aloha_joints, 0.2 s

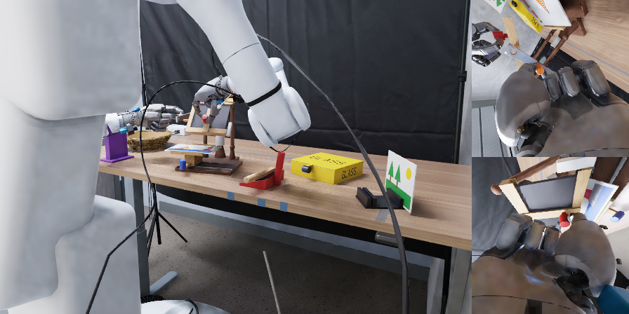R joints -50 -29 -17 -121 -79 51 14, 433 65 182, 46 30 -84, -34 -81 -48, 20, tips -45 -152 233, -42 -179 234, -20 -146 137, 1 -147 132, 19 -153 122. L joints 18 72 93 -81 -22 -56 34, 484 216 176, 19 -96 -19, 98 19 4, 14, tips -31 158 229, -31 181 231, -8 146 136, 12 148 131, 31 154 121. Camera -554 -615 336, 85 48 -23, 50 -87 1
[0.321, 1.250, 1.631, -1.414, -0.383, -0.974, 0.593, 0.15, -0.031, 0.158, 0.229, -0.031, 0.181, 0.231, -0.008, 0.146, 0.136, 0.012, 0.148, 0.131, 0.031, 0.154, 0.121, -0.878, -0.512, -0.301, -2.106, -1.378, 0.884, 0.241, 0.21, -0.045, -0.152, 0.233, -0.042, -0.179, 0.234, -0.020, -0.146, 0.137, 0.001, -0.147, 0.132, 0.019, -0.153, 0.122]

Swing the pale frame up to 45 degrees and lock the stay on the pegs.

[0.321, 1.250, 1.631, -1.414, -0.383, -0.974, 0.593, 0.00, -0.032, 0.158, 0.229, -0.031, 0.181, 0.231, -0.008, 0.146, 0.136, 0.012, 0.148, 0.131, 0.031, 0.154, 0.121, -0.818, -0.501, -0.304, -2.079, -1.212, 0.919, 0.418, 0.04, -0.045, -0.151, 0.233, -0.042, -0.179, 0.234, -0.020, -0.146, 0.137, 0.001, -0.147, 0.132, 0.019, -0.153, 0.122]
